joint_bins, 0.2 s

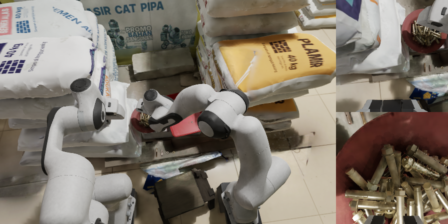R joints 33 39 10 -108 -22 152 -56, 479 123 177, 15 3 -99, 32 94 8, 17. L joints 7 -50 -6 -158 -5 111 52, 302 322 473, 5 0 -100, -3 -100 0, 17. Camera -152 43 1302, 50 -1 -87, -5 -100 -2

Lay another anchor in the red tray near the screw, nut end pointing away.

129 131 127 130 128 129 128 61 128 128 128 128 128 128 128 59
